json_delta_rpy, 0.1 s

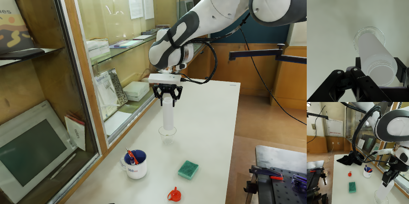R 597 -293 233, 0 0 -100, 100 8 0, 54. Camera 329 512 674, 35 -82 -45, -93 -36 -6

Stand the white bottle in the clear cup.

{"arm": {"grip": 0.16}}
